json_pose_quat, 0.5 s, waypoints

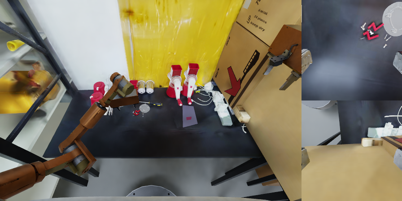R 478 -438 445, -9 1 -100, 100 -4 -9, 84. L 600 145 124, 21 1 -98, 19 -98 4, 84. Base. Head 0 50. Camera 122 -3 746, 65 1 -76, 0 -100 -1
{"right": {"position": [0.478, -0.438, 0.445], "rotation": [0.034, -0.719, -0.694, 0.031], "gripper": 0.084}, "left": {"position": [0.600, 0.145, 0.124], "rotation": [0.007, 0.989, 0.099, 0.106], "gripper": 0.084}, "base": [0.000, 0.000, 0.000], "head": [0.000, 0.871]}

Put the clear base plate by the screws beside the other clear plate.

{"left": {"position": [0.666, 0.052, 0.097], "rotation": [-0.001, 0.993, 0.023, 0.116]}, "base": [0.000, 0.000, -0.001]}
